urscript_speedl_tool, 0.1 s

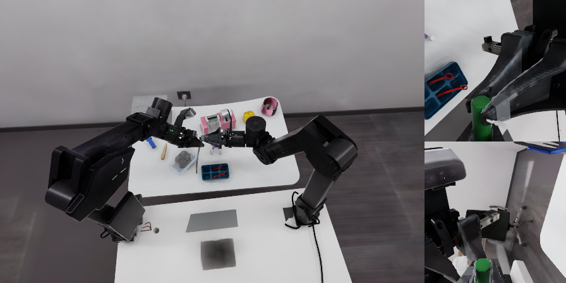R -42 708 379, -99 8 9, 10 97 21, 11. L -55 714 357, 77 64 -2, 61 -73 -30, 12. Camera 931, -1 89 46, 100 2 0

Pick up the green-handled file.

speedl(in_tool([-0.003, -0.011, 0.002, 0.03, -0.02, -0.04]), a=5) # right
rq_move(183) # right
speedl(in_tool([0.000, 0.000, 0.000, 0.00, 0.00, 0.00]), a=5) # left
rq_move(255) # left
